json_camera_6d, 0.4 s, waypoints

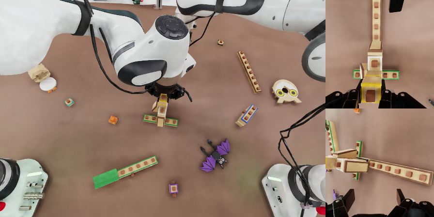R 59 -168 792, -13 85 51, -5 -52 85, 78. L 3 -39 685, -4 36 93, 99 17 -2, 32. Camera 790, 3 -37 -93
{"right": {"position": [0.059, -0.168, 0.792], "rotation": [-0.990, -0.092, -0.109, -0.046, -0.520, 0.853], "gripper": 0.078}, "left": {"position": [0.003, -0.039, 0.685], "rotation": [0.166, -0.919, 0.357, 0.985, 0.169, -0.022], "gripper": 0.032}}

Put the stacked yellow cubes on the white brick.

{"right": {"position": [0.060, -0.168, 0.790], "rotation": [-0.990, -0.092, -0.110, -0.047, -0.520, 0.853], "gripper": 0.079}, "left": {"position": [0.000, -0.034, 0.690], "rotation": [0.172, -0.917, 0.360, 0.984, 0.177, -0.018], "gripper": 0.000}}
